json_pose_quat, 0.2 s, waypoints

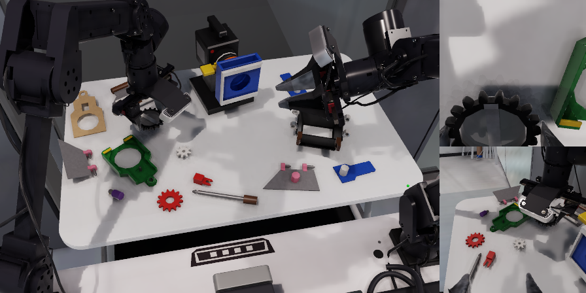R 245 -137 196, 19 93 -32, 98 -20 0, 37. L 403 104 39, 0 1 -100, -68 74 1, 68. Camera -271 78 698, 64 -12 -76, -19 -98 0
{"right": {"position": [0.245, -0.137, 0.196], "rotation": [0.366, -0.631, -0.514, -0.452], "gripper": 0.037}, "left": {"position": [0.403, 0.104, 0.039], "rotation": [0.001, -0.363, 0.932, 0.007], "gripper": 0.068}}

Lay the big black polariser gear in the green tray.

{"right": {"rotation": [0.365, -0.630, -0.515, -0.452], "gripper": 0.036}, "left": {"position": [0.392, 0.111, 0.051], "rotation": [0.001, -0.454, 0.891, 0.002], "gripper": 0.056}}
